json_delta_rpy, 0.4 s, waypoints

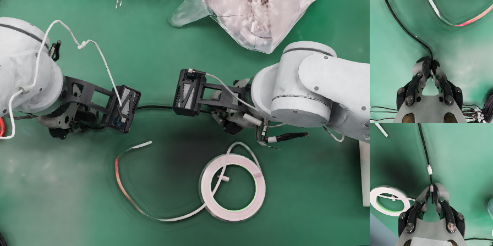R 356 0 14, 6 29 -96, 97 -23 0, 7. L 336 238 13, -9 -31 -95, -96 29 0, 3. Camera 155 189 866, 21 -15 -97, -2 -99 15

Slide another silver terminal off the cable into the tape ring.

{"right": {"position": {"x": -4.3, "y": -48.9, "z": 3.3}, "rotation": {"roll": -0.3, "pitch": 0.1, "yaw": 4.3}, "grip": 0.00}, "left": {"position": {"x": 0.0, "y": -0.3, "z": 0.0}, "rotation": {"roll": 0.0, "pitch": 0.0, "yaw": -0.1}, "grip": 0.00}}
